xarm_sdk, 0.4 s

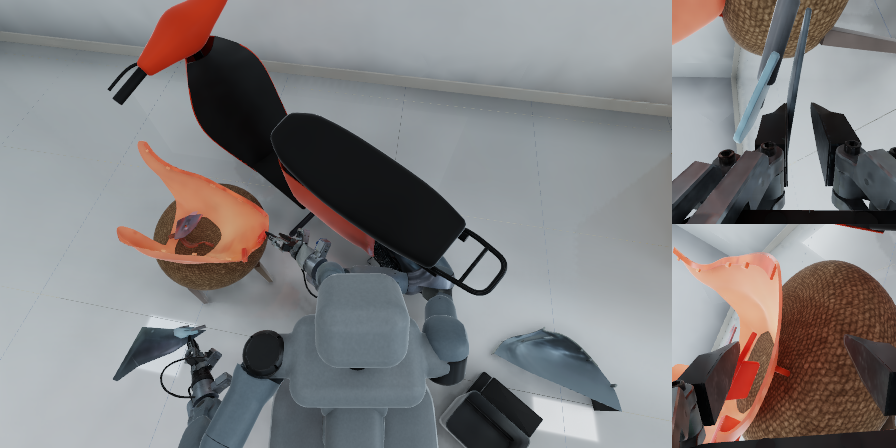R 449 279 473, 65 72 -25, 30 -54 -79, 70. L 103 570 337, 81 49 -33, -21 -28 -94, 15. Camera -104 29 1587, 47 2 -88, 0 -100 -2
right.set_servo_cartesian([448.7, 279.0, 473.2, -107.4, -34.1, -31.9])
right.set_gripper_position(587)
left.set_servo_cartesian([103.0, 570.2, 336.7, -109.3, -6.7, -56.3])
left.set_gripper_position(128)

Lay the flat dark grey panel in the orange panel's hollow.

right.set_servo_cartesian([448.7, 279.0, 473.2, -107.4, -34.2, -31.9])
left.set_servo_cartesian([138.9, 558.5, 447.3, -108.4, -5.8, -59.1])
left.set_gripper_position(0)
